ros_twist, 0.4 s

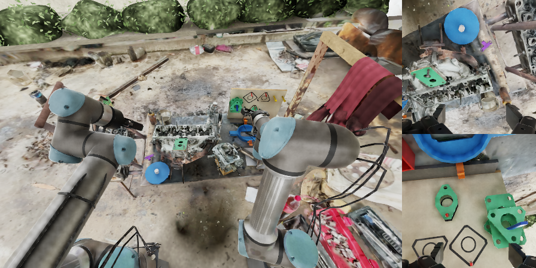R 699 -327 216, 92 -7 -38, 13 98 14, 88. L 480 285 376, 48 -23 -85, 42 91 0, 82. Camera -43 26 924, 63 -4 -77, -8 -100 -2

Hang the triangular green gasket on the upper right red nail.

right_twist: {linear: {x: 0.036, y: 0.101, z: -0.036}, angular: {x: 0.67, y: 0.07, z: 0.00}}
right_gripper: {position: 0.087}
left_twist: {linear: {x: 0.000, y: 0.000, z: 0.000}, angular: {x: 0.00, y: 0.00, z: 0.00}}
left_gripper: {position: 0.082}
